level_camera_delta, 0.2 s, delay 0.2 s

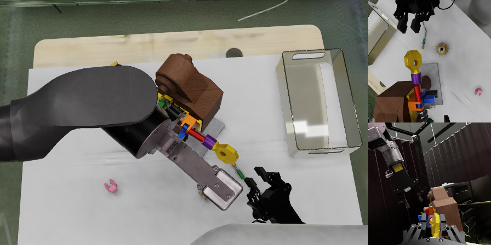R 132 715 135, -56 -50 66, 66 21 72, 23. L -30 671 212, 14 97 22, -64 26 -73, 41. Camera 964, 0 95 32, 100 0 0

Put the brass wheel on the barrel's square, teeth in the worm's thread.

R520494490505507491501 L451499510504510503501
